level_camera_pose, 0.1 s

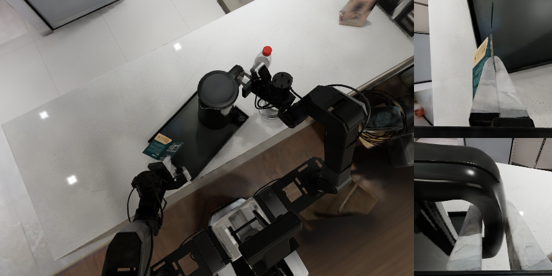R 110 767 421, -72 21 66, 68 1 74, 22. L -135 827 119, 17 58 79, 35 72 -60, 1. Camera 955, 0 97 23, 100 0 0
R528692355428521566568501574022 L466707280517558579535572440001

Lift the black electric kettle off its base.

R528692355428521566568501574000 L474706280521558579532572438000
